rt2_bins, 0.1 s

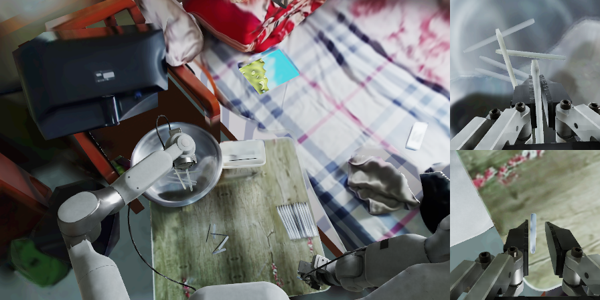R 173 -270 84, 8 21 -97, 93 -36 -1, 19. L 605 138 115, 17 3 -99, 21 -98 0, 7. Camera 75 16 1336, 44 -3 -90, -6 -100 0

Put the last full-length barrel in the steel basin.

0 128 128 128 128 128 128 206 135 131 120 129 127 130 255
